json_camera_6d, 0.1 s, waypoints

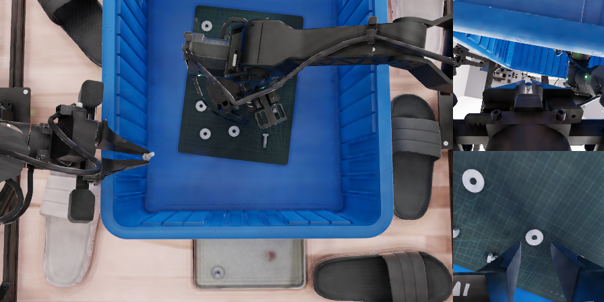R 52 -122 830, 1 7 100, -36 -93 7, 31. L -121 9 613, 91 10 40, 0 -97 24, 10. Camera 861, -2 -6 -100
{"right": {"position": [0.052, -0.122, 0.830], "rotation": [-0.932, 0.362, -0.012, -0.362, -0.930, 0.068], "gripper": 0.031}, "left": {"position": [-0.121, 0.009, 0.613], "rotation": [-0.417, 0.219, 0.882, 0.003, -0.970, 0.242], "gripper": 0.010}}

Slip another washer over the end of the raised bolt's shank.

{"right": {"position": [0.052, -0.121, 0.834], "rotation": [-0.932, 0.362, -0.005, -0.361, -0.930, 0.066], "gripper": 0.032}, "left": {"position": [-0.121, 0.009, 0.614], "rotation": [-0.426, 0.208, 0.880, 0.005, -0.973, 0.233], "gripper": 0.000}}
